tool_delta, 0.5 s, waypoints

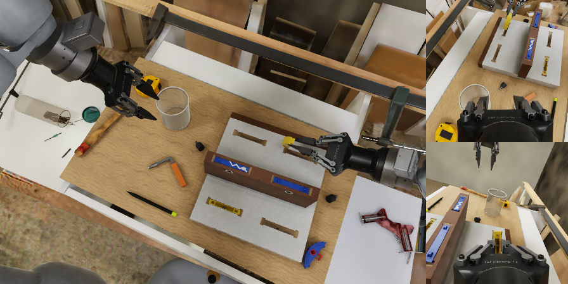R 181 663 262, -81 41 41, 35 -23 91, 11. L -124 589 313, 53 85 -3, -4 0 -100, 47. Camera 1161, 0 93 37, 100 0 0

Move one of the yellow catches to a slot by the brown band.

R481498507500500500489 L500500500500500500501
